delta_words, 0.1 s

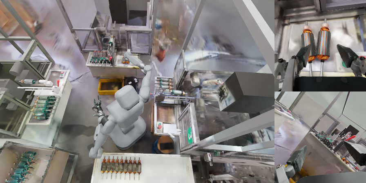R -503 1443 760, -36 -12 93, 66 -73 16, 88. L -134 1446 1423, -6 77 64, 99 14 -7, 62. Camera 1852, 0 86 50, 100 0 0

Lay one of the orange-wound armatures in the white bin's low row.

R right 0 tipaway 0 L left 1 down 10 away 2 tipaway 0 open 1
